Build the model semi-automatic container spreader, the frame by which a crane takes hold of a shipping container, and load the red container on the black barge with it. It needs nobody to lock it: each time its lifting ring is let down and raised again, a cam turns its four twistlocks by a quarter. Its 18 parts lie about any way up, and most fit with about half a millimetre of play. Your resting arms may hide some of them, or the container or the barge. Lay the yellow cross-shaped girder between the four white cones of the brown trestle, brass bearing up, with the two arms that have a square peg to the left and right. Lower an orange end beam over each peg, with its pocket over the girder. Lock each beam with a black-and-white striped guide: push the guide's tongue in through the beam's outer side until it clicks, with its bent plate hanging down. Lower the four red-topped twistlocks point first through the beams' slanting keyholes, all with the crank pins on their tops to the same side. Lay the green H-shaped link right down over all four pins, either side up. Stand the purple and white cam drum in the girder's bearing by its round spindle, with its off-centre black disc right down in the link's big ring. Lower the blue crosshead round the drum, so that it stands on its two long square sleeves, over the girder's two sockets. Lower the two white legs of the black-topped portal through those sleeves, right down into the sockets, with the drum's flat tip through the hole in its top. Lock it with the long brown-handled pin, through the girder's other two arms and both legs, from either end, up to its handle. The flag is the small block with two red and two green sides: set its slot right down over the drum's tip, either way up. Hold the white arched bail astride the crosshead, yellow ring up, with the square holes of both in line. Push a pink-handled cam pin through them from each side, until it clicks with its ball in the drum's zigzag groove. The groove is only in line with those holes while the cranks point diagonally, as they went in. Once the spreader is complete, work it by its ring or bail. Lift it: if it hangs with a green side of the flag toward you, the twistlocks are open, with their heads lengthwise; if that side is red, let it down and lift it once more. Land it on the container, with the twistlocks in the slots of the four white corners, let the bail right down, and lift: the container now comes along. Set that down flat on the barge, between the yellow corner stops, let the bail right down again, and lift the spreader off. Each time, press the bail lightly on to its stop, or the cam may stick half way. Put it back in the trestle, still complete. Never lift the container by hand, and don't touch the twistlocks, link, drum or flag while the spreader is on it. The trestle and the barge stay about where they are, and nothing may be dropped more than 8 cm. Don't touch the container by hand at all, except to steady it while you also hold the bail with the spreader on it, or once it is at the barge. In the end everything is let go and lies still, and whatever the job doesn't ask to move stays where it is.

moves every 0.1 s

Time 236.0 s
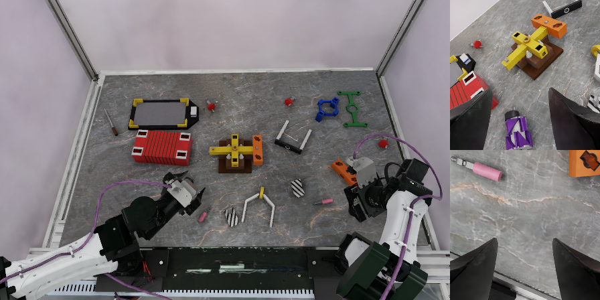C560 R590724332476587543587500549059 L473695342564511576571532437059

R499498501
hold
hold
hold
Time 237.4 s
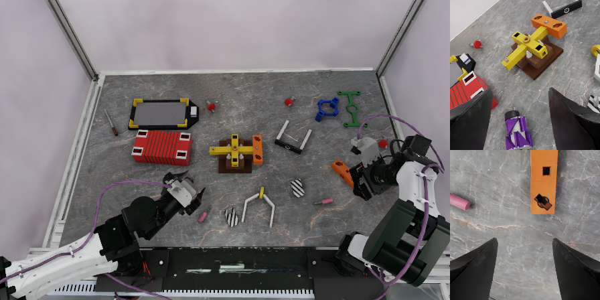C560 R595723348472586542584500555059 L473695342564511576571532437059

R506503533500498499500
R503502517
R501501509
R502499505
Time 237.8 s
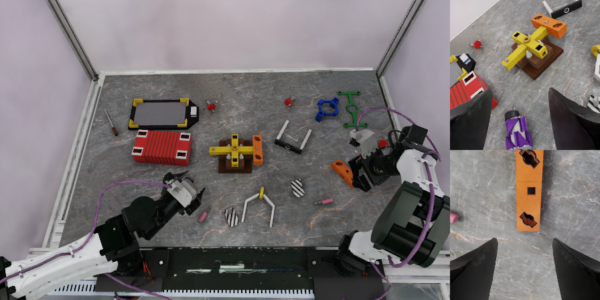C560 R596724355470586540582501558059 L473695342564511576571532437059

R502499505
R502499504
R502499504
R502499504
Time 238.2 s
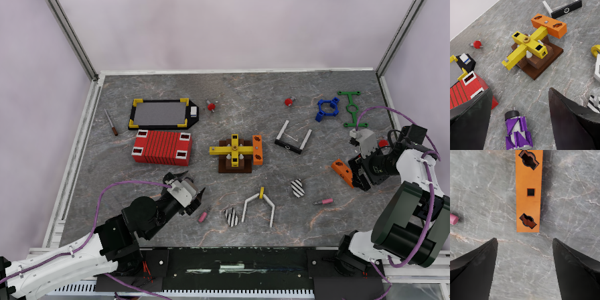C560 R596724355470586541582501557059 L473695342564511576571532437059

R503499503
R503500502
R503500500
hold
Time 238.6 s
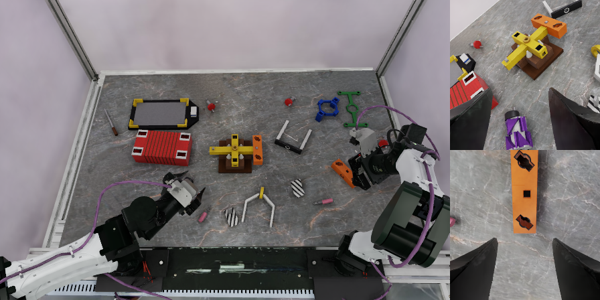C560 R597724356472586542583500556059 L473695342564511576571532437059

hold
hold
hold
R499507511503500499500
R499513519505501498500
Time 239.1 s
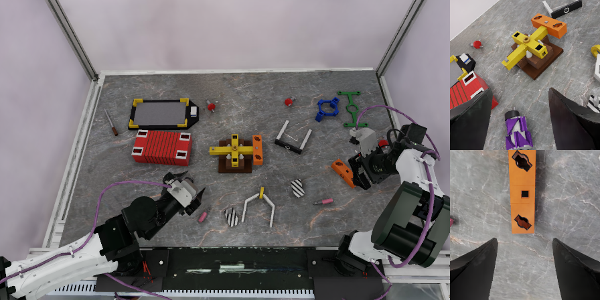C560 R597723357473586543583498556059 L473695342564511576571532437059

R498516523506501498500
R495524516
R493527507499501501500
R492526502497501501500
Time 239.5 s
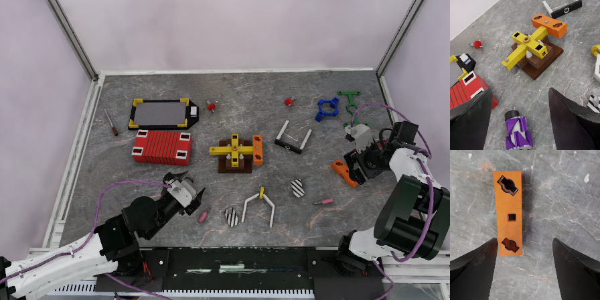C560 R596727363475584547582493556059 L473695342564511576571532437059

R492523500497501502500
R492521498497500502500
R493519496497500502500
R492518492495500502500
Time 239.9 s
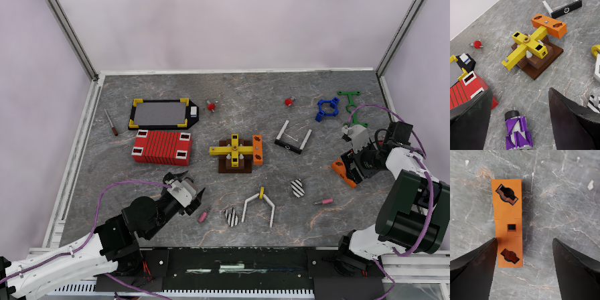C560 R595730365474584547583494556059 L473695342564511576571532437059

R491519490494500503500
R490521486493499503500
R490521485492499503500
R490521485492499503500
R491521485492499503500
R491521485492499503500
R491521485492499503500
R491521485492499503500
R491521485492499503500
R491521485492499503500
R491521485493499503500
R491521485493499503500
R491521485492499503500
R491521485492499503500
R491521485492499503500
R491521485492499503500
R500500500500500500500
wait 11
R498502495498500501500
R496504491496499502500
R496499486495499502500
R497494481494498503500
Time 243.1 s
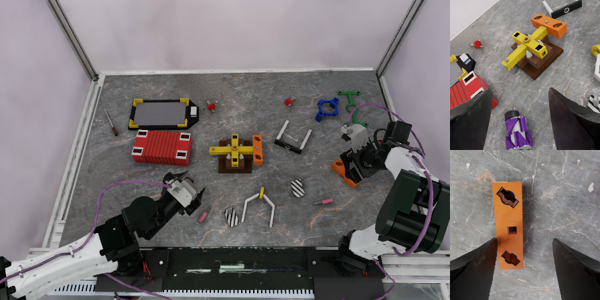C560 R595730365474585546583495556059 L473695342564511576571532437059

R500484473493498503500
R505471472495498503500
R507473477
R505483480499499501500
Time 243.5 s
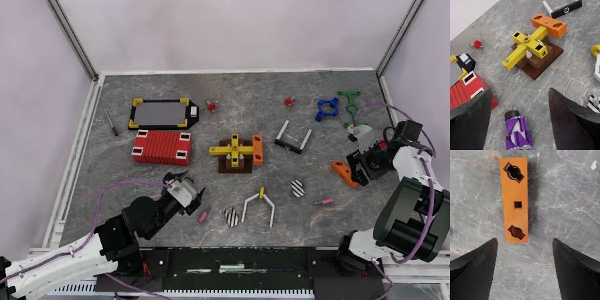C560 R597725360474586543583498555059 L473695342564511576571532437059

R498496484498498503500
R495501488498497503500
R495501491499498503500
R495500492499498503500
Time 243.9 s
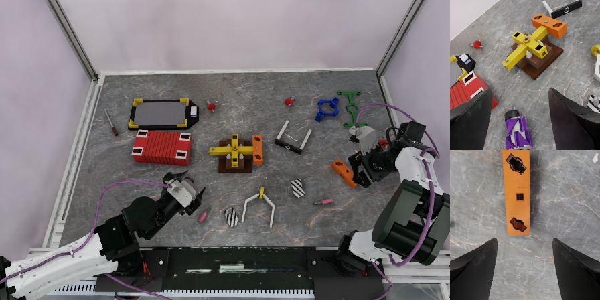C560 R598723358474587542583498556059 L473695342564511576571532437059

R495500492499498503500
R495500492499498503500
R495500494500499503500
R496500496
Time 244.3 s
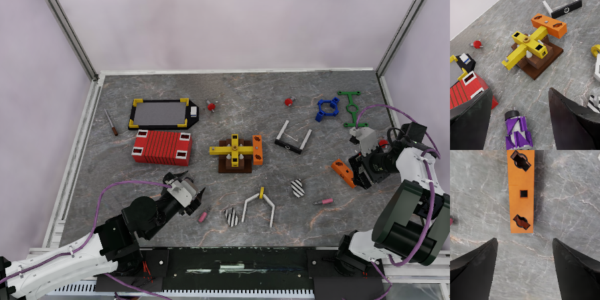C560 R597723357472587541583499556059 L473695342564511576571532437059

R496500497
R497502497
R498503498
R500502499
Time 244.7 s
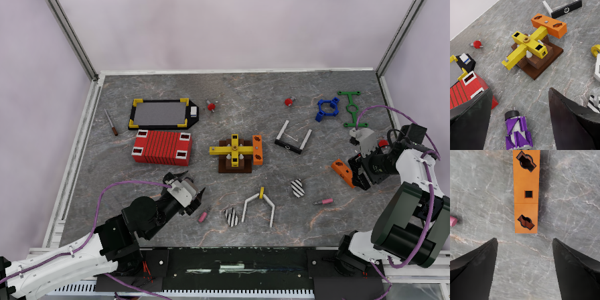C560 R596723356471586542582500557059 L473695342564511576571532437059

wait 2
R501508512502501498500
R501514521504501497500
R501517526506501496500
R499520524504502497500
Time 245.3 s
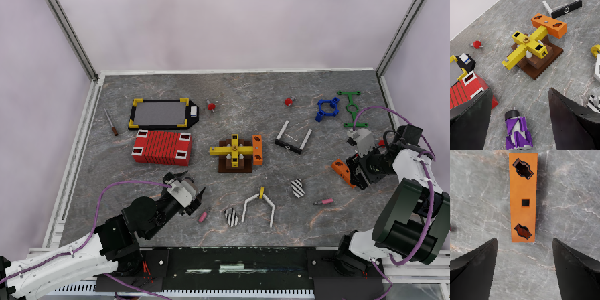C560 R595727358471585543582499557059 L473695342564511576571532437059

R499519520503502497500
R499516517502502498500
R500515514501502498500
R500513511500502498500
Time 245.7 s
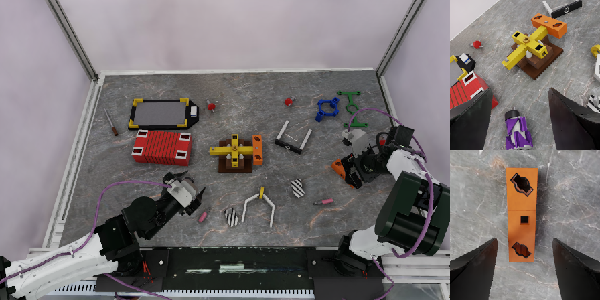C560 R594731361471585544582498558059 L473695342564511576571532437059

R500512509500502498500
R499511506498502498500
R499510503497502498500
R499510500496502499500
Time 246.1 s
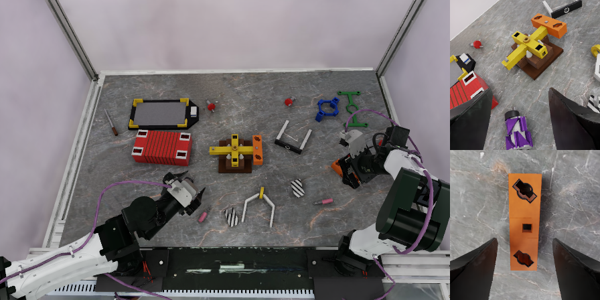C560 R593733362470585543581499558059 L473695342564511576571532437059

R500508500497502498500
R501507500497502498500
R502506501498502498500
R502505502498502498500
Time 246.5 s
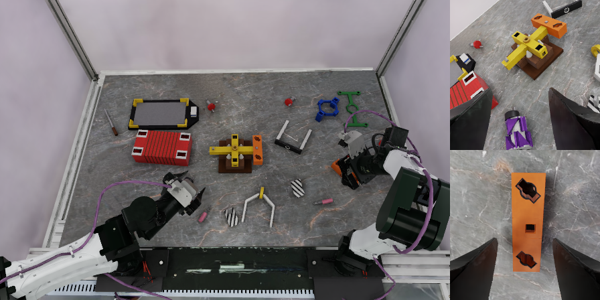C560 R592734361470585542581500558059 L473695342564511576571532437059

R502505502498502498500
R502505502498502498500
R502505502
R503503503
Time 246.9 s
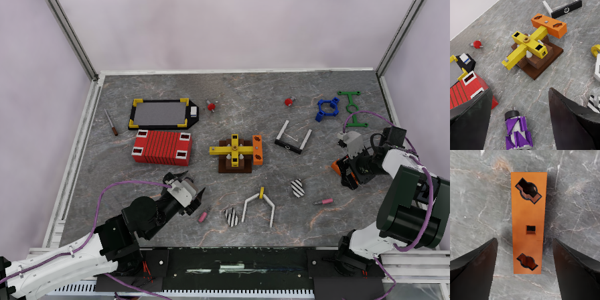C560 R592735361471586541582501557059 L473695342564511576571532437059

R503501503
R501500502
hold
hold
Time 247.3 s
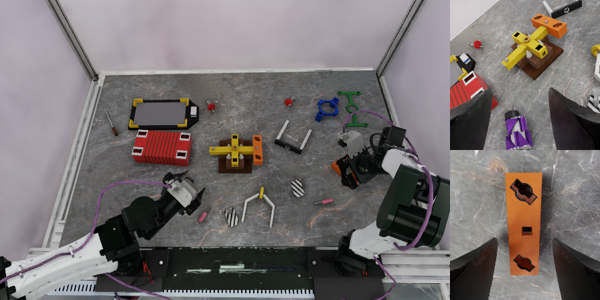C560 R593735362472587541583500556059 L473695342564511576571532437059

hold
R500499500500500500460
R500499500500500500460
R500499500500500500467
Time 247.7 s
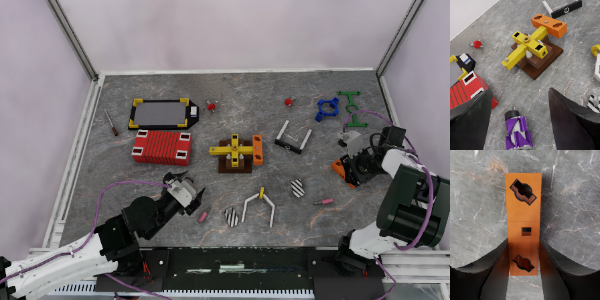C560 R593735362472587541583500556029 L473695342564511576571532437059

R500499500500500500487
R500499500500500500487
R500499500500500500487
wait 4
R497493493496501502490
R494487485492502503490
R490471492489505503490
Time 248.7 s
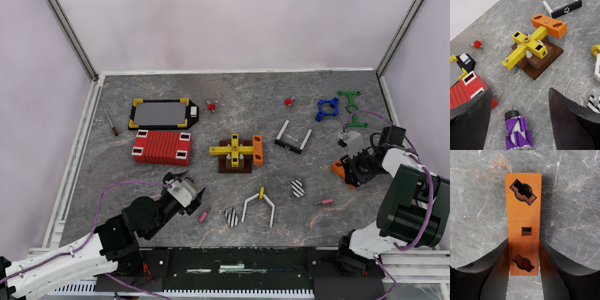C560 R592735360471588538583503556029 L473695342564511576571532437059

R487456501487509501490
R476450526488513497490
R466454542488517495490
R452468544486520495490
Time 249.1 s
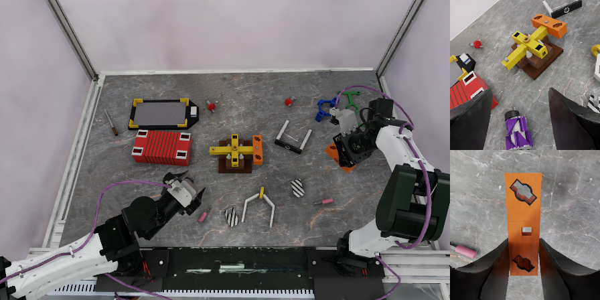C560 R583720371476591534586504551029 L473695342564511576571532437059

R446481540485522495490
R443487532487523494490
R441486529491523493490
R438485525495523492490
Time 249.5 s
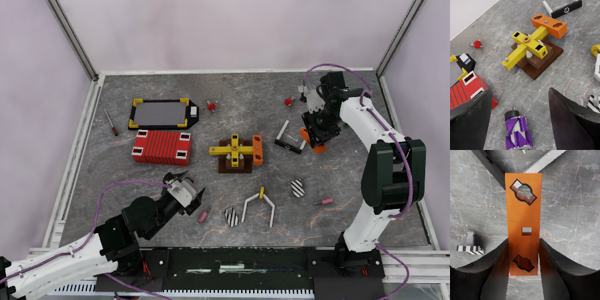C560 R561715384485595527592504539029 L473695342564511576571532437059

R436487523498523492490
R434490517500522493490
R434491513502522494490
R433493507504521495490
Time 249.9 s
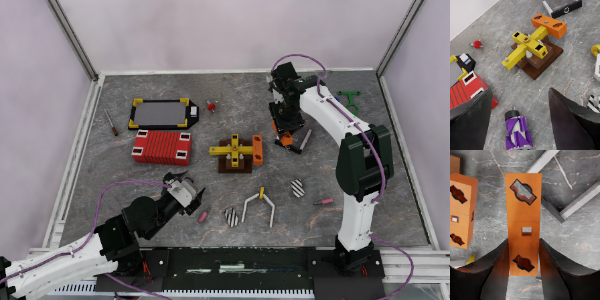C560 R536713389493596528597500526029 L473695342564511576571532437059

R432493504506521495490
R432494499508520496490
R431494495509519497490
R432495491510519499490
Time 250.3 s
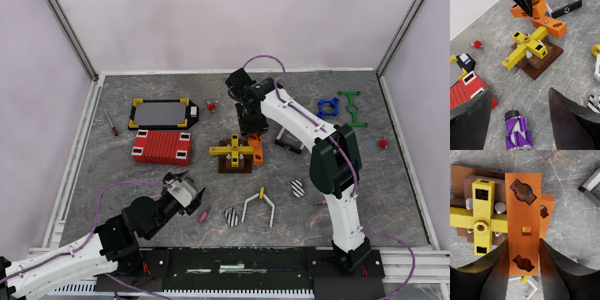C560 R510712387498594535599497514029 L473695342564511576571532437059

R432495489511518500490
R429496490514517505490
R426497491517515509490
R446501496515512509490
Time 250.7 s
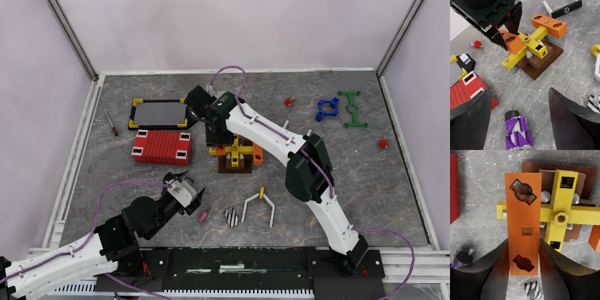C560 R486712380497590544600501506029 L473695342564511576571532437059

R463503505514509509490
R488507510510507505490
R507514510506506500490
R512509509504505498490
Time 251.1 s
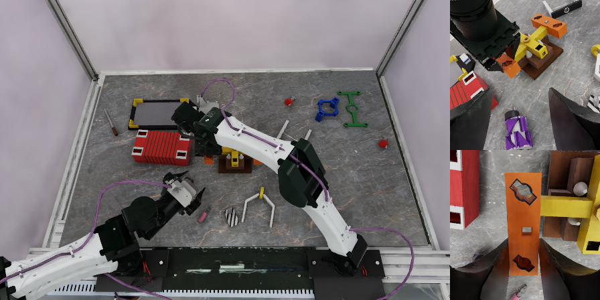C560 R479718377495588547600504503029 L473695342564511576571532437059

R508496511506504500490
R506490511506504501490
R506490511505503501490
R506490510505503501490
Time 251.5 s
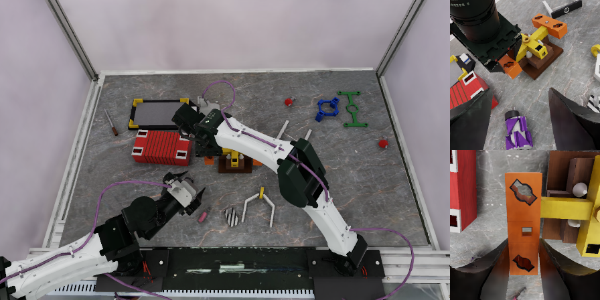C560 R479719377496588548600503502029 L473695342564511576571532437059

R506490510505503501490
R506490509505503501490
R505490509504503501490
R503490507503502501490
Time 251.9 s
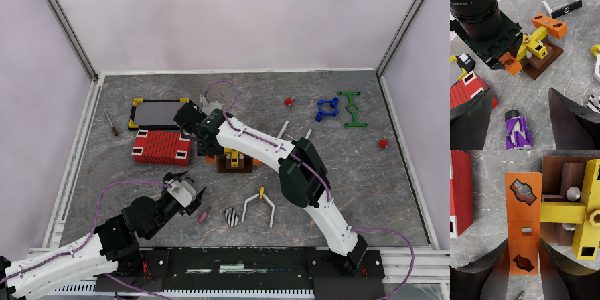C560 R481719379498587550600503500029 L473695342564511576571532437059

R500491504
R498492501
R497494500
R497496500
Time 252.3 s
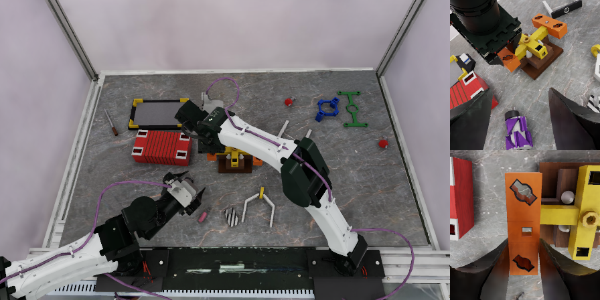C560 R482717380498586551600503499029 L473695342564511576571532437059

R497499499
R497500499
R497500499
R498500500
R498499500
R498499500
R498500500
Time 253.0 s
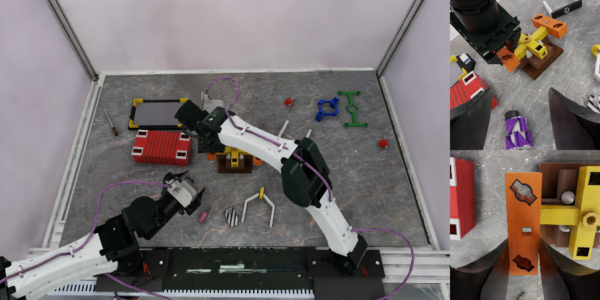C560 R482716380497586552600504499029 L473695342564511576571532437059

hold
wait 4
R501504500
R502507501499500499490
R502507501
